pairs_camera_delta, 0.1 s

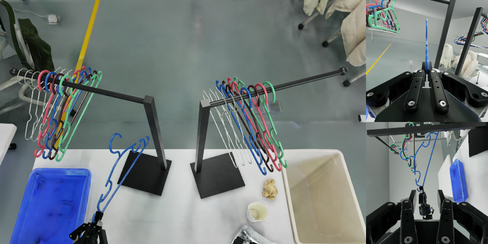R 167 366 800, -86 -42 29, 1 55 83, 39. L -260 290 813, 28 -88 39, 94 16 -31, 6. Camera 1223, -1 -48 -88

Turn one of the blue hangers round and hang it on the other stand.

R: position x=+0 y=+0 z=+0 rotation rx=+0.0 ry=+0.0 rz=+0.1 grip=+1 | L: position x=+17 y=-33 z=-9 rotation rx=+6.0 ry=-2.6 rz=-0.4 grip=-6
